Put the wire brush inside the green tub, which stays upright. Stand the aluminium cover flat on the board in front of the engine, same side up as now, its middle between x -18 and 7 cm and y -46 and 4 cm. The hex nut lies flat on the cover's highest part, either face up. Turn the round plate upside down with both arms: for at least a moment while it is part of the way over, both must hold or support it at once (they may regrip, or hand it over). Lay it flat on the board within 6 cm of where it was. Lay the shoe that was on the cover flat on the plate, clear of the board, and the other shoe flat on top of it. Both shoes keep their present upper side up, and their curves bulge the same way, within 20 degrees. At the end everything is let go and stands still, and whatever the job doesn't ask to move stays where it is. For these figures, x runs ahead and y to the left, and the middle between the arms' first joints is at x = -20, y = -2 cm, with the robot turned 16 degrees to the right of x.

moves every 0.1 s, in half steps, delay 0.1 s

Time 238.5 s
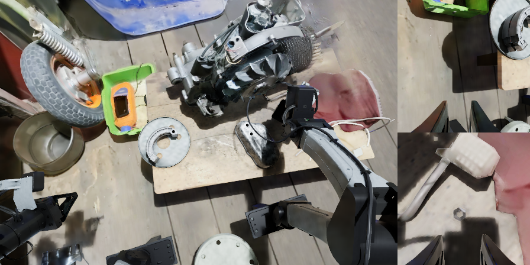C574 R580675318529580552586501449033 L418647249527583549592462513020

R504494500
R504494502
R502496501
R500496500
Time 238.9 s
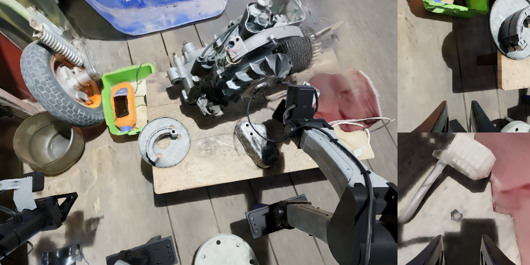C574 R580675318531580552586501448033 L418647249527583549592462513020

R499496502
R499496502
R499496502
hold
R499496502
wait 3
R502508505502498501500
R503520511502494501500
R505534512497492501500
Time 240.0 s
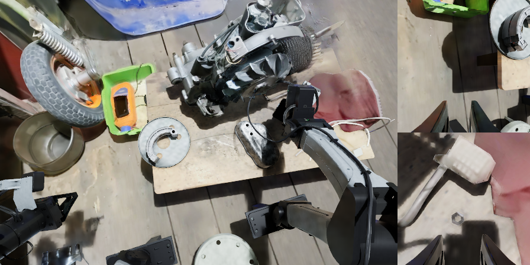C574 R581674320531578554585502448033 L418647249527583549592462513020

R503552506491488500500
R498556504488488501500
R495554502490490502500
R494548503490492502500
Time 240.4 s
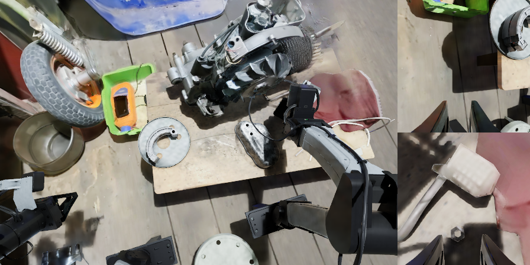C574 R583677323531577556586502449033 L418647249527583549592462513020

R495546502490494502500
R496542503492494503500
R495538504492494503500
R495536502492494503500
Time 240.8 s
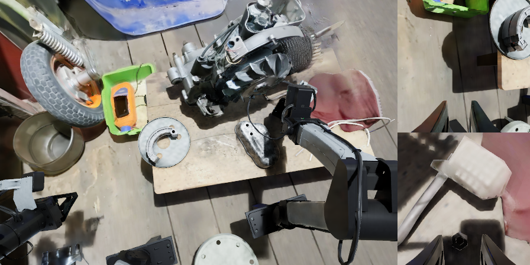C574 R583681324531577555586502450033 L418647249527583549592462513020

R495532502492494503500
R495522502494494503500
R495520502494496503500
R495516502496496503500
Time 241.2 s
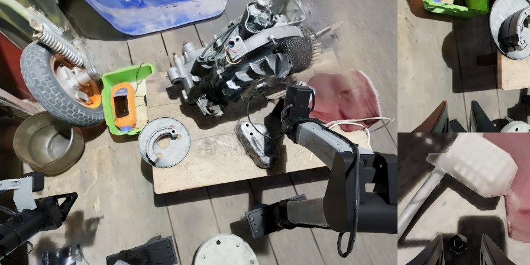C574 R583684324530578554587501450033 L418647249527583549592462513020

R495516502496496503500
R495514502496496503500
R494516499495496502500
R493512501496496503495
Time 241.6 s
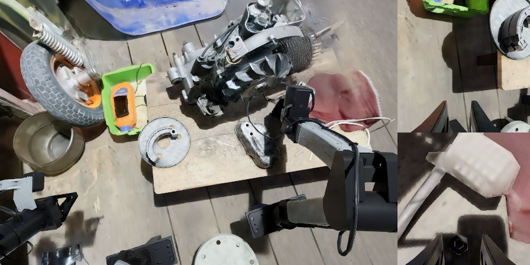C574 R583684324530579554587501450033 L418647249527583549592462513020

R495506502497496501495
R496502503499498502492
R498500504500498500492
R500498504500500500492
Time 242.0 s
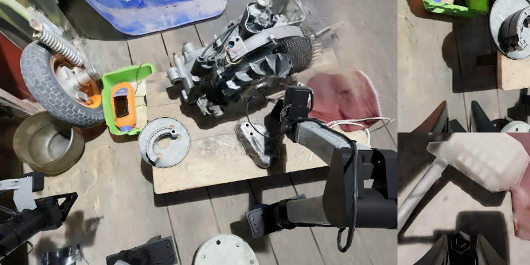C574 R582686324528580553587501451024 L418647249527583549592462513020

R501498503500500500492
R501498503500500500492
R502498501500500500493
R502498501500500500494
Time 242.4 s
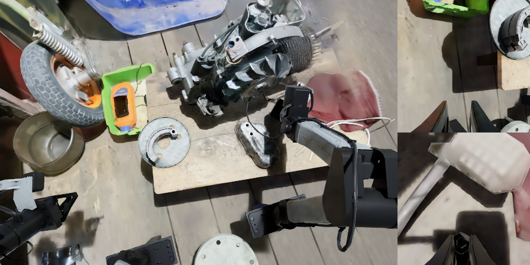C574 R582686325528580553588501452014 L418647249527583549592462513020

R500498500500500500495
R500498500500500500495
R500486500500500500506
R501474503
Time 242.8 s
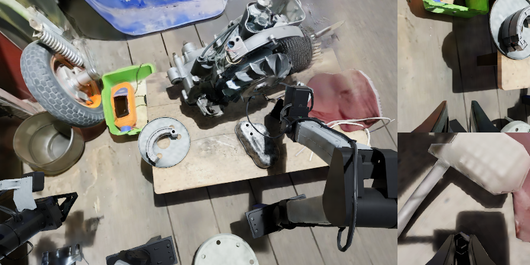C574 R582686325528580553588501452014 L418647249527583549592462513020

R501448507
R502424513507500499500
R501414519512500499500
R501424519512500499500
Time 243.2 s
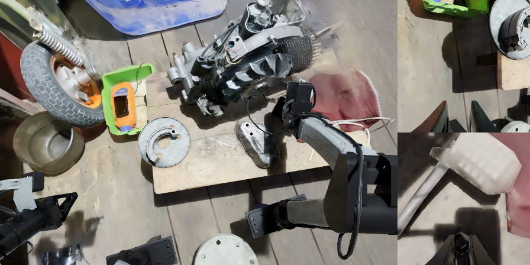C574 R582681324528582550588499452014 L418647249527583549592462513020

R502454510509500500500
R502472505507500499500
R501480503
R499480502
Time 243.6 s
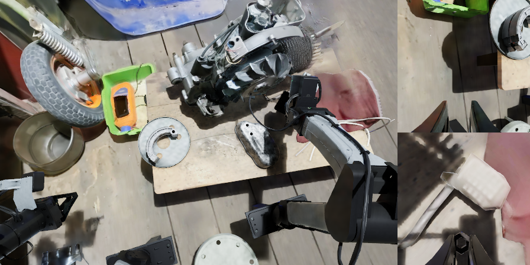C574 R582676326528581551588500452014 L418647249527583549592462513020

R501480503
R501480503
R499484502
R500490500
hold
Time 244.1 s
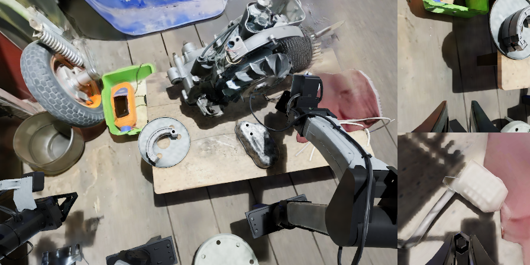C574 R582673326528580553588501452014 L418647249527583549592462513020

hold
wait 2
R494500490
R487498482
R472494458
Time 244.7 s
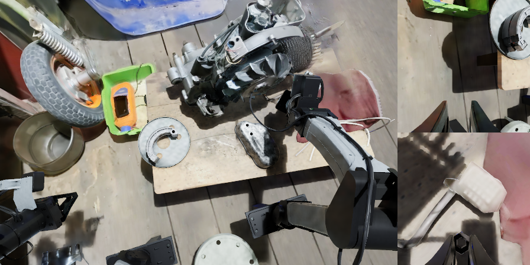C574 R582672326528579554588502452014 L418647249527583549592462513020

R458498433
R463504438
R466502440
R465506432496506500500
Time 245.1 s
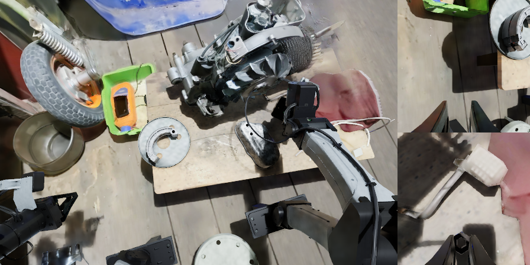C574 R577669319526579555589502454014 L418647249527583549592462513020

R459504422496506500500
R458498424500508500500
R460498425501510498500
R462500426501510498500
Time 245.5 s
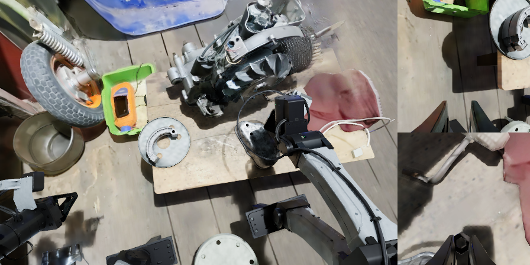C574 R569667308525580555590502456014 L418647249527583549592462513020

R464500427501512498500
R464500427501512498500
R468500431501514498500
R486502454504516497500
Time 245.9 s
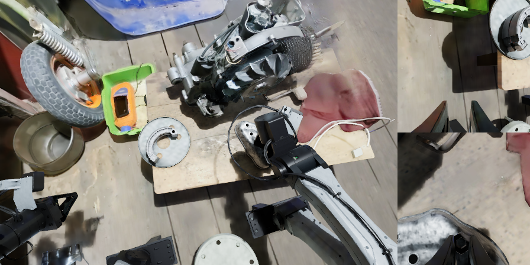C574 R560664296524581554590501457014 L418647249527583549592462513020

R492516469505516498500
R496528473505514498500
R498540470502510496500
R502538470500510496500
